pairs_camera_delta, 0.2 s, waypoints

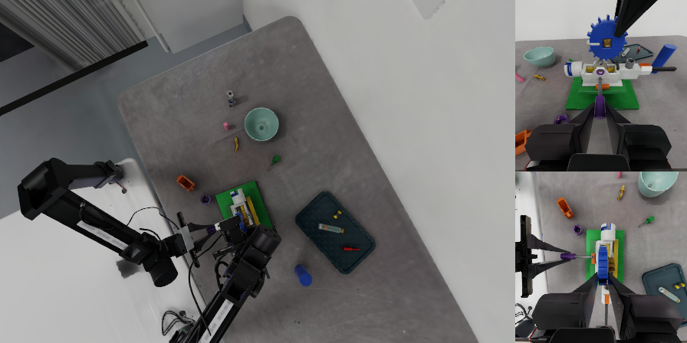R -41 170 730, -12 -18 98, 93 -36 5, 16. L -148 185 813, 79 -25 55, 36 93 -10, 17. Camera 936, 0 -11 -99

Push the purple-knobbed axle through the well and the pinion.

R: position x=+0 y=-7 z=+6 rotation rx=+0.3 ry=-0.3 rz=+0.9 grip=-16 | L: position x=+2 y=-1 z=-4 rotation rx=-0.3 ry=+0.8 rz=-0.4 grip=-17
